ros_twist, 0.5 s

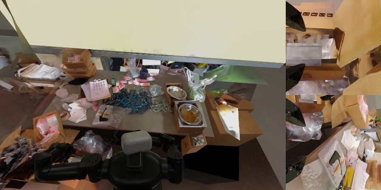R 312 248 151, 48 71 -52, 83 -56 0, 72. L 157 662 -59, -15 24 -96, 94 -26 -21, 78. Camera -102 -27 1261, 64 -2 -77, 0 -100 2

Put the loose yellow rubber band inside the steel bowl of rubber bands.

right_twist: {linear: {x: 0.119, y: -0.103, z: -0.052}, angular: {x: 0.03, y: 0.14, z: -0.33}}
right_gripper: {position: 0.073}
left_twist: {linear: {x: -0.001, y: 0.001, z: -0.001}, angular: {x: 0.00, y: 0.00, z: 0.00}}
left_gripper: {position: 0.078}
